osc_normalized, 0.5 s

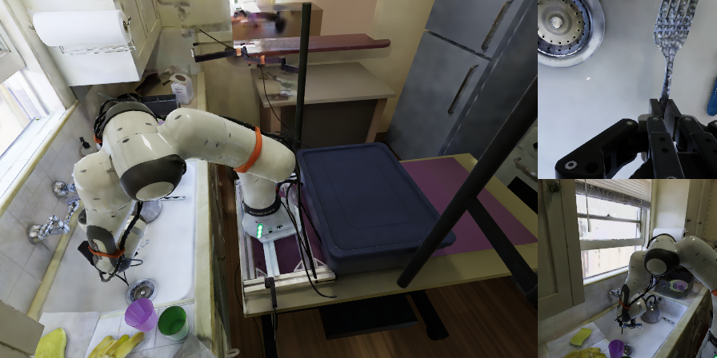R 514 -12 -65, 6 -23 -97, 71 -68 21, 10. Camera 49 618 865, -10 -72 -69, -99 14 0

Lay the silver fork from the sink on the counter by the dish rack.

[-0.251, -0.261, 0.183, 0.036, -0.020, 0.196, 0.99]
